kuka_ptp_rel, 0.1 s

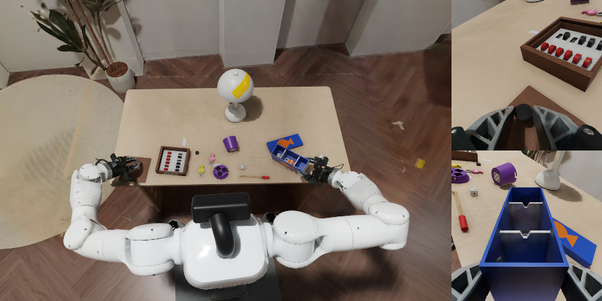R joints -37 -3 -10 -81 55 -33 28, 390 -386 84, 62 58 -52, 76 -60 24, 60. L joints 69 -30 -57 -55 -30 -14 -56, 472 402 50, 53 -57 -62, -81 -56 -18, 18. Camera -133 0 1251, 47 -3 -88, -6 -100 0

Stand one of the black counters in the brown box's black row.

R: PTP_REL {A1 -0.19, A2 1.62, A3 -0.34, A4 -5.73, A5 -4.43, A6 3.72, A7 -8.18}
R: GRIP(48.0)
L: PTP_REL {A1 -0.99, A2 0.16, A3 0.82, A4 -0.89, A5 2.47, A6 -1.52, A7 -0.16}
L: GRIP(4.4)
